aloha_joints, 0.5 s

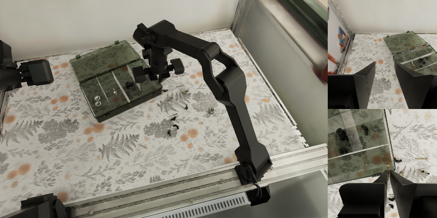R joints 28 129 115 -71 0 25, 402 -88 83, 7 3 -100, 7 -100 -3, 3. L joints -1 71 74 -46 0 0, 352 300 282, 74 -1 -67, -2 -100 -1, 35. Camera -119 7 716, 52 -12 -84, -23 -97 0
[-0.023, 1.234, 1.296, -0.795, -0.008, 0.008, 0.41, 0.496, 2.256, 2.011, -1.247, 0.006, 0.433, 0.03]

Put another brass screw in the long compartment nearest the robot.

[-0.023, 1.234, 1.296, -0.795, -0.008, 0.008, 0.41, 0.572, 2.354, 2.157, -1.204, 0.004, 0.143, 0.00]
